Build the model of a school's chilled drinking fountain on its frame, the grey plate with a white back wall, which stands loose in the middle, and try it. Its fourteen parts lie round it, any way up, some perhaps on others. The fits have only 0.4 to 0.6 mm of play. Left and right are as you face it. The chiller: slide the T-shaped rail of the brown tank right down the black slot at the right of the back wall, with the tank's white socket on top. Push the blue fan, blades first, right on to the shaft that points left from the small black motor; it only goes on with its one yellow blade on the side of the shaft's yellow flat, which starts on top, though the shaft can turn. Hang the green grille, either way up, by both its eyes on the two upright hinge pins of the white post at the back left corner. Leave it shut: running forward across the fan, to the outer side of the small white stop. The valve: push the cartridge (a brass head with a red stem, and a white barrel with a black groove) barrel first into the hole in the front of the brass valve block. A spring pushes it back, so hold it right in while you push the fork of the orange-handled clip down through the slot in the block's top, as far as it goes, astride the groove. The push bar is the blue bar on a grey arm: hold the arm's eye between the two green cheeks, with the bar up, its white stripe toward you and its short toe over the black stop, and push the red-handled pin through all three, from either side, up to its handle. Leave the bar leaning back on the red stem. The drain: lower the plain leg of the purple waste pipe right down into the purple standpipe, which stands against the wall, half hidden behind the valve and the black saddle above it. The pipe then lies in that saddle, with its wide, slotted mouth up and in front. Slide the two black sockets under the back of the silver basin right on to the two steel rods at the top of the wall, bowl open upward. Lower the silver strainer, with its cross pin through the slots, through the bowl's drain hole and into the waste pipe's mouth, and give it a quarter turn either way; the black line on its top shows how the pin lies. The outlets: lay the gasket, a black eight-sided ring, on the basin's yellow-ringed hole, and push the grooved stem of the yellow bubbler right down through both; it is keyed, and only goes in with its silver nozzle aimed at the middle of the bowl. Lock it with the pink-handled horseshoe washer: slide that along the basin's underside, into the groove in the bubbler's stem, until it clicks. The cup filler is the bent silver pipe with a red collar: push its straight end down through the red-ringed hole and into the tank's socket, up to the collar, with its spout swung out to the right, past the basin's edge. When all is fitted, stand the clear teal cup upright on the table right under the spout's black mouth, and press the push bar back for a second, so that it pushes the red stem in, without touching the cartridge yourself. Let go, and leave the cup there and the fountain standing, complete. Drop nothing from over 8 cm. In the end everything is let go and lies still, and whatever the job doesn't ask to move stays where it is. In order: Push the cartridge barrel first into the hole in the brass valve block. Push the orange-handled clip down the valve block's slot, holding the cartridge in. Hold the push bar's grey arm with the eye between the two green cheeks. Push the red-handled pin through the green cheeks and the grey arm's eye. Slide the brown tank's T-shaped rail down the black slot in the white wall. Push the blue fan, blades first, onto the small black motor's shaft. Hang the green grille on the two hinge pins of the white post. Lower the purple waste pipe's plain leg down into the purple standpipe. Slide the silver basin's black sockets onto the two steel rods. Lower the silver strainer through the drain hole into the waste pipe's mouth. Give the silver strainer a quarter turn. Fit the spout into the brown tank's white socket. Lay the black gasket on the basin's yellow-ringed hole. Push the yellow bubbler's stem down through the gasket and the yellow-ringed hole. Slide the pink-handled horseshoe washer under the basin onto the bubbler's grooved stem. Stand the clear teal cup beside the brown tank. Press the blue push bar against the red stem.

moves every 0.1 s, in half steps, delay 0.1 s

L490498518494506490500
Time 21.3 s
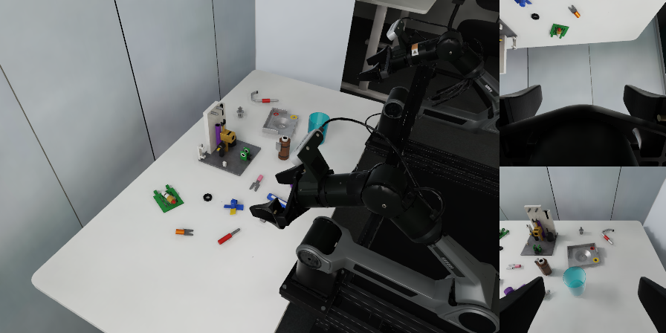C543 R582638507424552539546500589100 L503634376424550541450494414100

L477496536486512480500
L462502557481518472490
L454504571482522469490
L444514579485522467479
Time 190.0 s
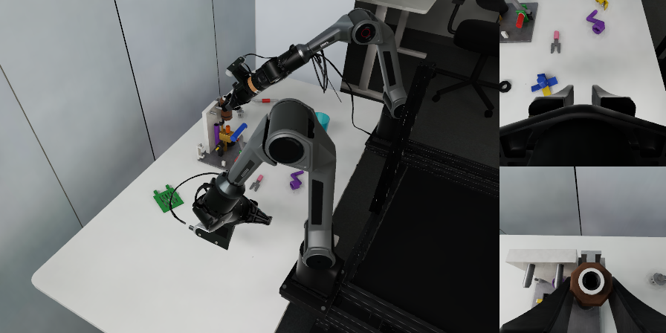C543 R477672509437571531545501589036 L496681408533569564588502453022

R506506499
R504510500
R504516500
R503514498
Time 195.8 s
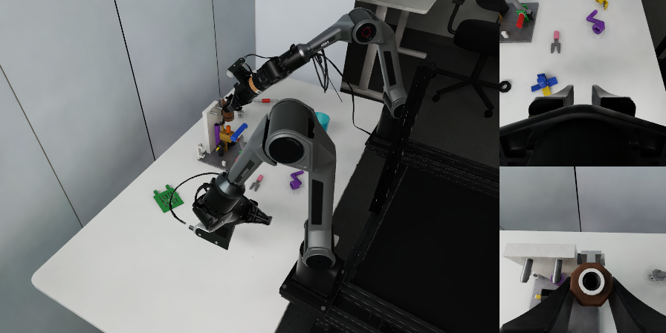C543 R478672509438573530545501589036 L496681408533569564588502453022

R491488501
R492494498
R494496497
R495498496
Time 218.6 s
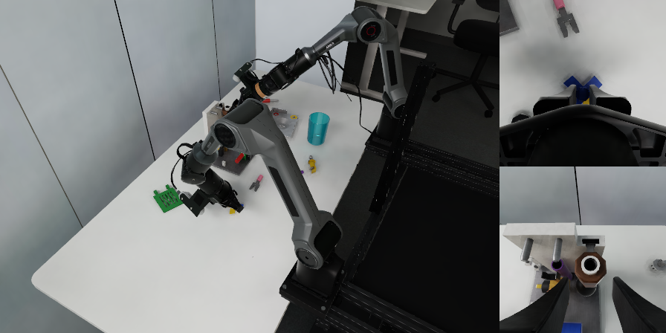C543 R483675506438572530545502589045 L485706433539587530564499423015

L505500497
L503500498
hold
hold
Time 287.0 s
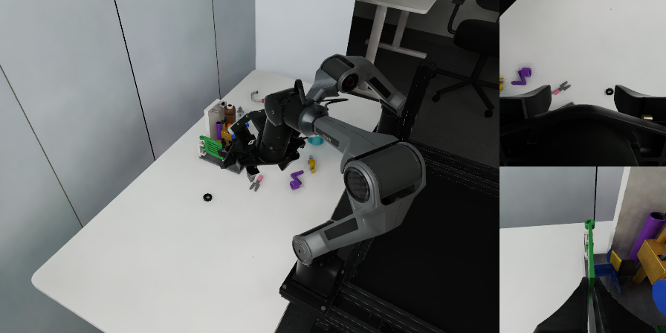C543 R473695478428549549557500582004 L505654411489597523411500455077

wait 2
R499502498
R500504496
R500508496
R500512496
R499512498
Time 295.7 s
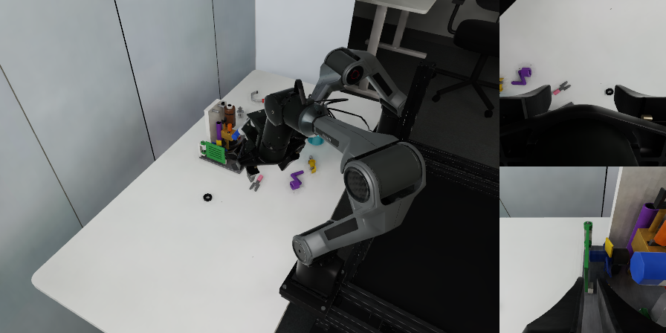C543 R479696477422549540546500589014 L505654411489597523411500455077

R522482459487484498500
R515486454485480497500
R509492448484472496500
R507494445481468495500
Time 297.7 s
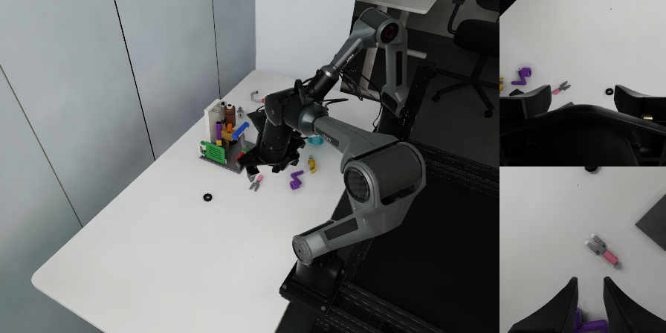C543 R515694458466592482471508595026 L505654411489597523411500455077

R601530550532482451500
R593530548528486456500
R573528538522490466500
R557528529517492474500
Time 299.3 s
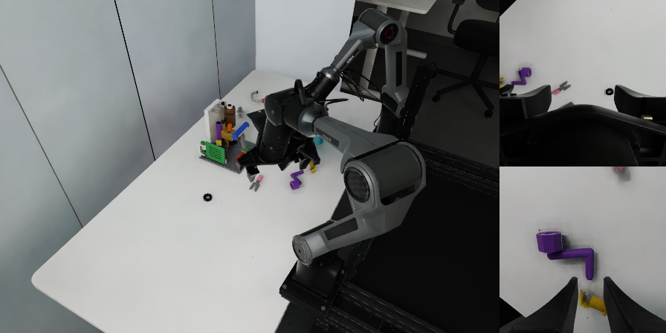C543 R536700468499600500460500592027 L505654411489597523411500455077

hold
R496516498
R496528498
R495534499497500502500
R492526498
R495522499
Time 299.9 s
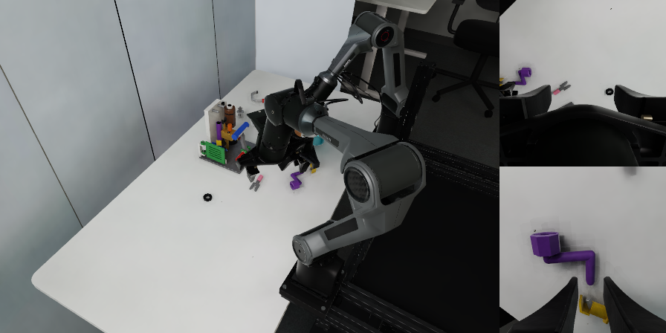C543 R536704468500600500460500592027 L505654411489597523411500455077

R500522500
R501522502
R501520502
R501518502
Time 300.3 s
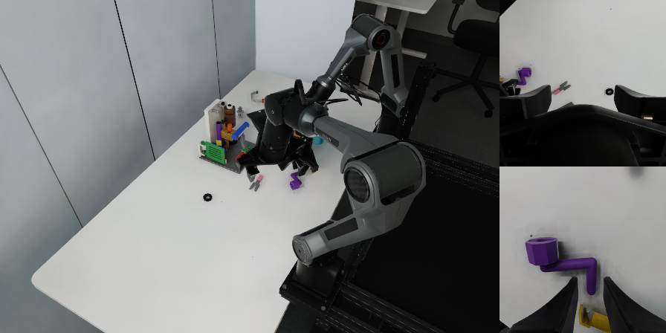C543 R535707467499600500460500592027 L505654411489597523411500455077

R502520503
R502518503
R502512503
R502506503
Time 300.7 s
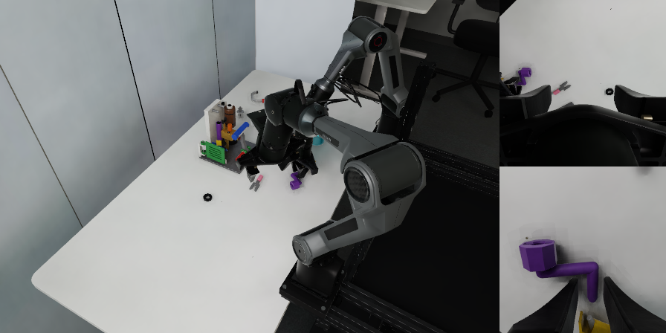C543 R535709467499600500460500592027 L505654411489597523411500455077

R502504503499500503474
R502504503500500500474
R502504503500500500488
R502502503500500500490
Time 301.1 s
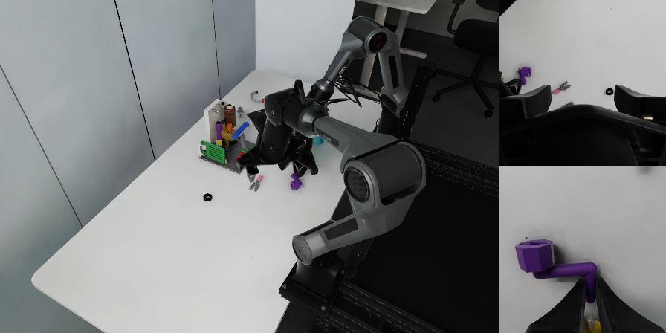C543 R535710467499600500460500592011 L505654411489597523411500455077

R501502502500500500490
R501502502500500500490
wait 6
R503482501
R504462500499502498490
R498450504501500502490
R484440505500500507490
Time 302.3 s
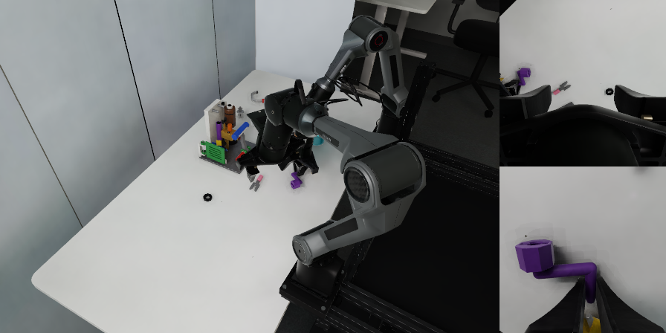C543 R535708468499600500460500592011 L505654411489597523411500455077

R459436513500496523490
R435434519502492538490
R424440521500488548490
R422450518498486552490
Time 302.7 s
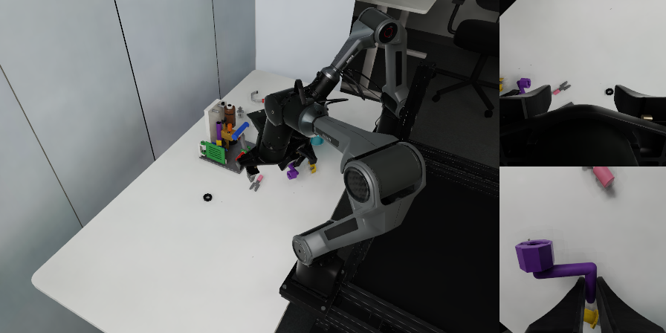C543 R530700471487599500457495590011 L505654411489597523411500455077

R433462512494484550490
R440468508492482549490
R450474501490480546490
R457476497486478543490
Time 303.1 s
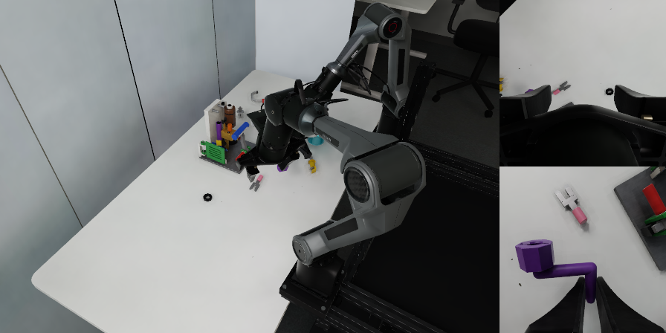C543 R521697474464593495451485586011 L505654411489597523411500455077

R465476492484478540490
R473476490483478538490
R481474488483476535490
R486474485482474533490
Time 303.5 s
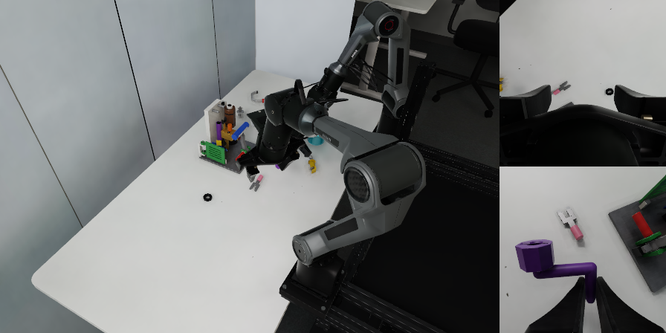C543 R518697475448583483445483582011 L505654411489597523411500455077

R493474483480474530490
R499472482478474529490
R504466484476474526490
R507462484475474524490
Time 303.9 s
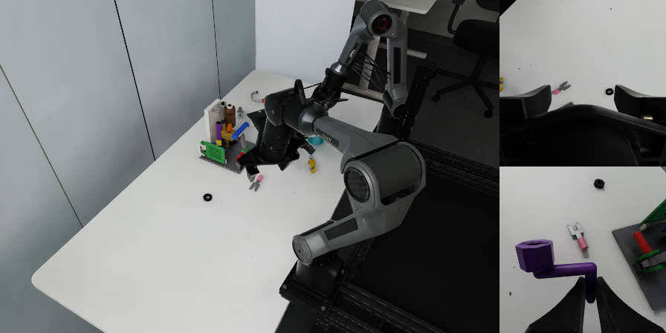C543 R518695473439572466437483576011 L505654411489597523411500455077

R512458488475472524490
R517456493474472522490
R519458501476474519490
R520460507480474514490
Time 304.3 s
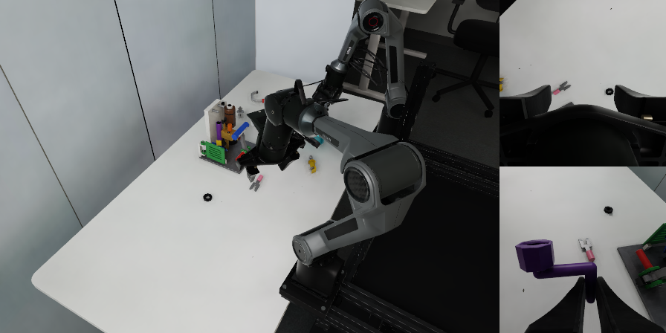C543 R521689473438559449429485569011 L505654411489597523411500455077

R518468510485480511490
R513474514492482510490
R501480509495490507490 L502512524509502504500
R493484504499494505490 L506522550519504505500
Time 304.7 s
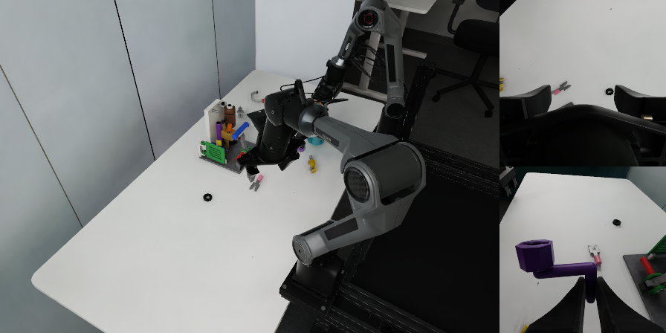C543 R525686475441552438422487562011 L505654412488597523411500455077

R489488502 L512526572529504506500
R485488502 L518524582535504508500
R485488502 L524518585536504507491
R485488502 L529514585538506506491
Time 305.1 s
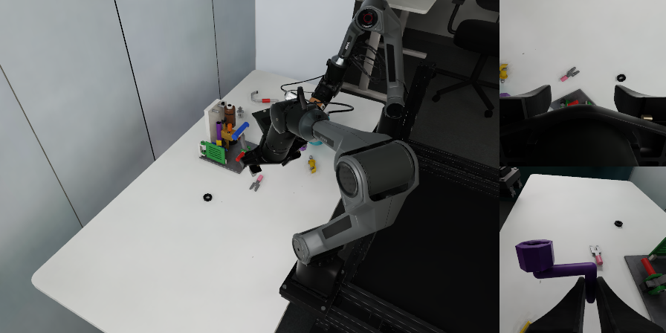C543 R526686475442551436422487561011 L507659422486592537409503458075

R488490500 L533510580539506503489
R493492500 L538506577539508500493
R497494499 L543502574540508497491
R497496499 L547500572540508497494
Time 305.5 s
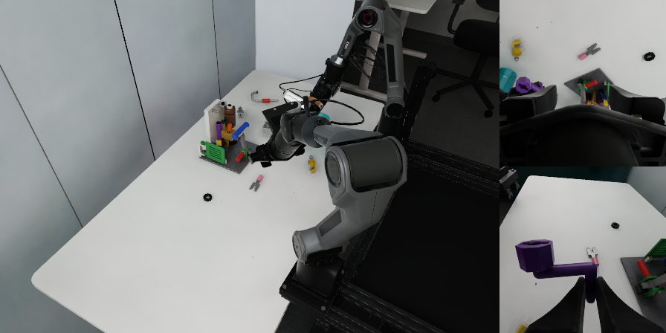C543 R524685476441550437422486561011 L513661434486582555408509463061

L550498566540508493492
L551496560539508491494
L549496552537510492491
L549496548534508491494
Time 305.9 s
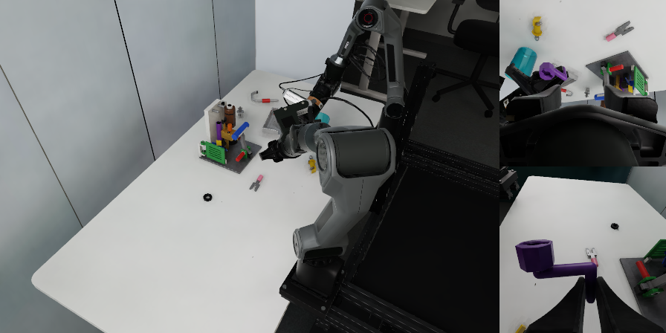C543 R524684476441550437422485561011 L520662444491570571406519470051

L546500543531508489500
L544504539527508491500
L541516539523510491500
L538528538519510493500
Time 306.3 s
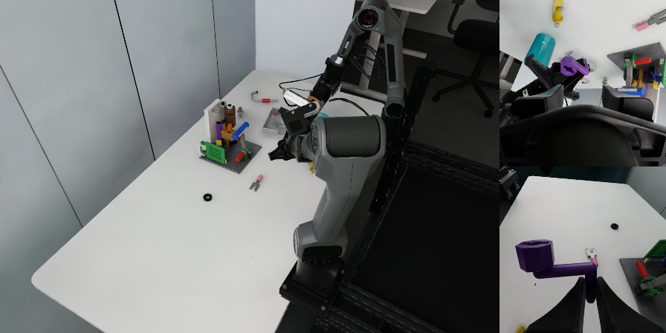C543 R524684476441550437422485561011 L527664451498559581407527477047

L529534538512506493500
L526536540507506496500
L516526535503504498500
L510510533505502497500
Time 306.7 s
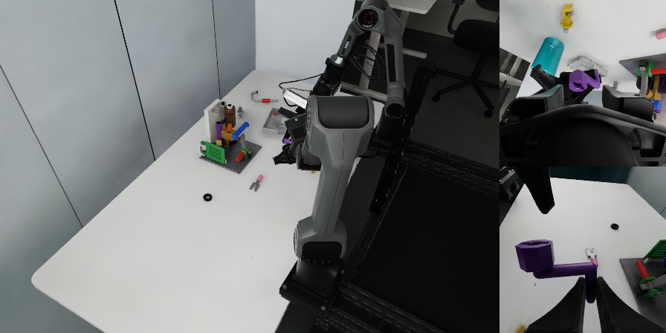C543 R524684476441550436422485561011 L531671456502556583407530482047

L507496524506502499500
L506490518506502499500
L506488510506502499500
L506488510
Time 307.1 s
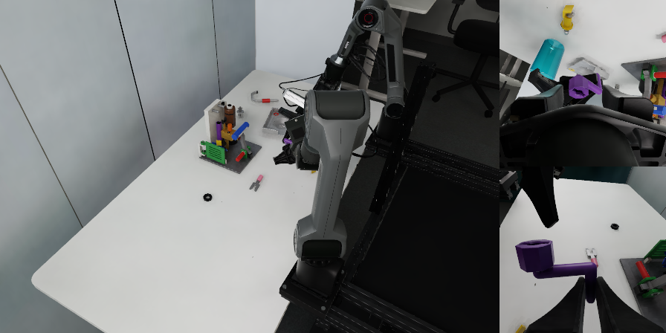C543 R524684476441550436422485561011 L532673458503556583407531482047

L503488510
L503490510
L504492507
L502494503
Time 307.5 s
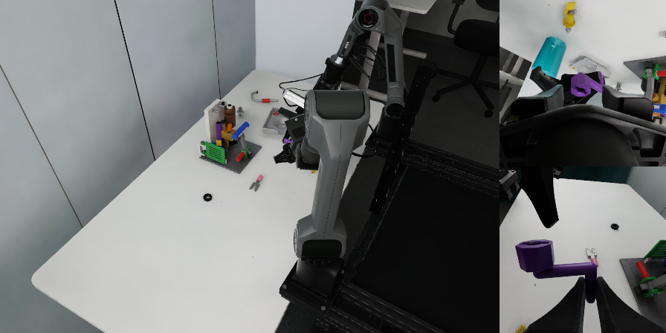C543 R524684476441550436422485561011 L532673459503555584407532483047

hold
hold
hold
L501504513
L500510523
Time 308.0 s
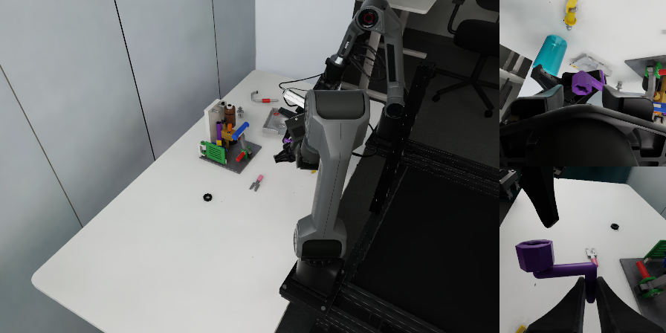C543 R524684476441550436422485561011 L532672460503554584407532483047

L500512528503498501500
L499510519
L499510514
L496510514
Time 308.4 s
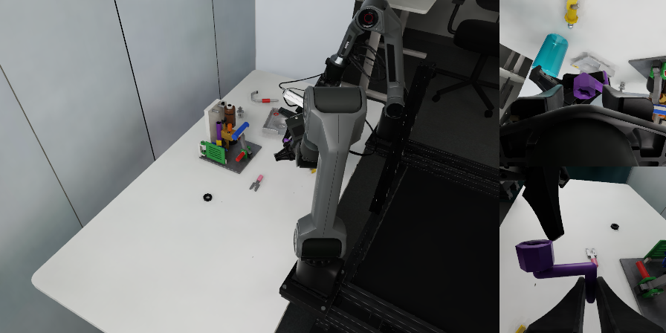C543 R524684476441550436422485561011 L533674464504553585407532484047

L497510515
L495508512
L495508512
L495508512
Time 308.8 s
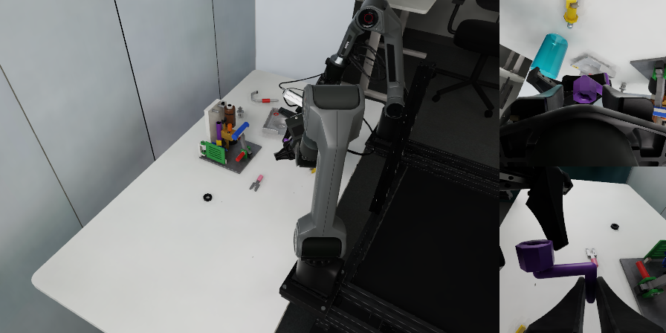C543 R524684476441550436422485561011 L533675466504553585407532484047

L496506509
L497504506
L495502503
L496502500498498501460
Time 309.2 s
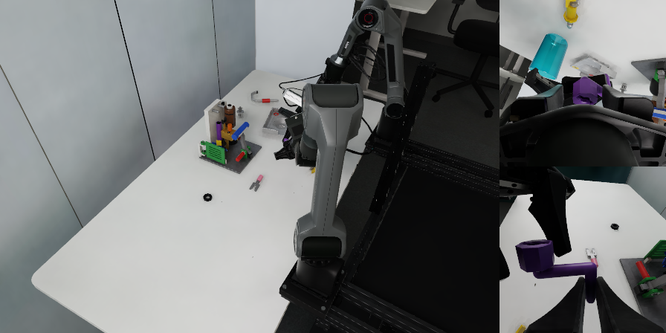C543 R524684476441550436422485561011 L533676467504553585407532484047

L496502500498498501460
L495502499498498501468
L498500501500500500474
L498500501500500500474
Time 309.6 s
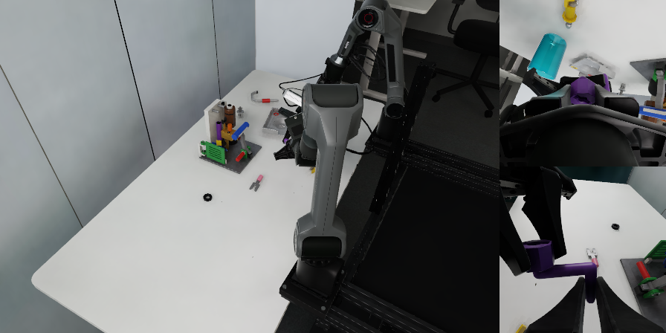C543 R524684476442550436422485560011 L533676467503553585407532483027

L498500501500500500474
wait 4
R500500500500500500514
R500500500500500500513
R500500500500500500509
hold
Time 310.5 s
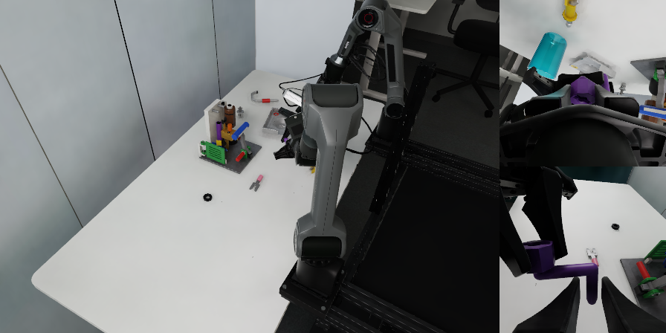C543 R524684476442550436422485560023 L533676468503553585407532483027

L501502497
L501502497
L501502497
L500502496
L501502497
L501502497
hold
hold
L500502496
L499502498
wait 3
R508492509 L502502499
R517486518 L502502499
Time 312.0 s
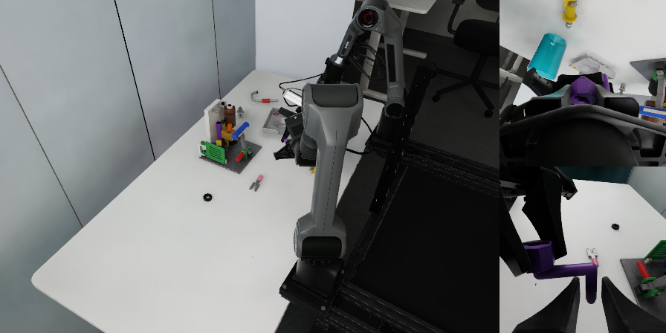C543 R524684476441550436422485560023 L533676467503553585407532483027

R529478529
R543476538
R534478547501502497500 L488492528496496500490
R524480553502506499500 L477484553492494502490
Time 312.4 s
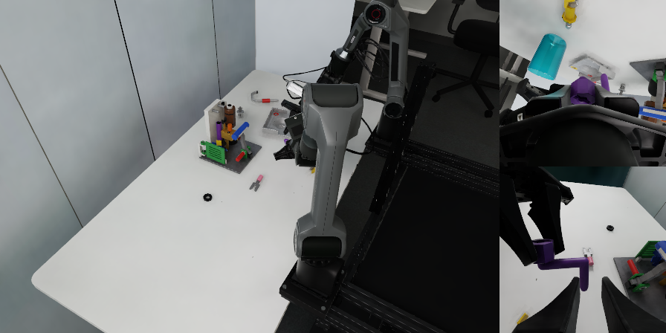C543 R527680481440549437422483561023 L533677468503554584407532483027

R482486568506514503500 L469470569487492501490
R443490582511520510500 L462464571485490502490
R409494590513524514500 L458460559479488500490
R395504594514528513500 L458458550478490501490
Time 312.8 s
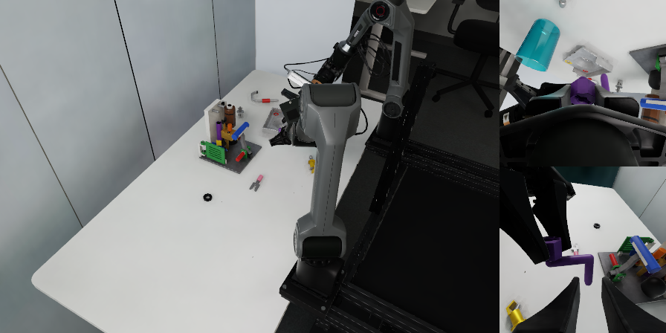C543 R523676491435548442427478564023 L528672478499559581407530477027

R394510592513530511500 L452456537477490500490
R397512586513530511500 L450452529477490500490
R411512570510526508500 L447450520478492501490
R423512559508522507500 L445448513478494501490
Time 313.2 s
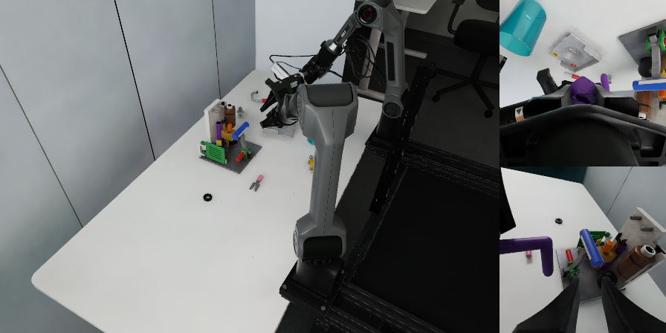C543 R506676505423546456439469573023 L520665485494568573408525469027

R441514546507518505500 L442446508479496503490
R455514538506514503500 L440444505480498505490
R475514524504510500500 L437444502481502507490
R488512516503506498500 L434444502482506508490
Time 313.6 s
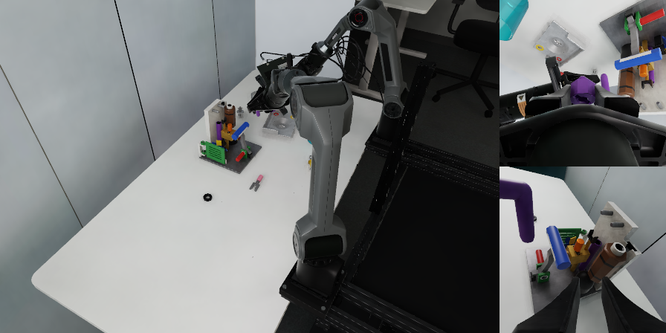C543 R497676511418544464447464577023 L510656487490576565408519465027

R496512509 L430448504481508511490
R498512508 L431452505484510512490
R498512508 L432462510485512514490
R498512508 L431468513485514514490
